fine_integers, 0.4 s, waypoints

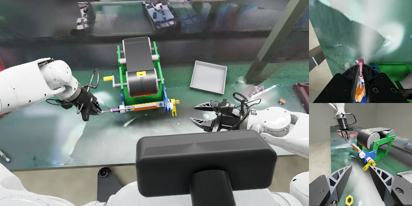R 360 -127 170, 42 81 -41, 89 -46 0, 46. L 424 243 113, 2 -35 -94, 99 10 -1, 12. Camera 11 48 872, 50 -3 -87, -5 -100 0
35951,-12708,17036,-19205,-11618,-12423,4586,42398,24343,11348,19186,21293,-3594,1222

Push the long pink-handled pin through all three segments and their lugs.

35933,-12684,17052,-19201,-11619,-12415,4658,42534,22450,11307,19201,21265,-3610,0
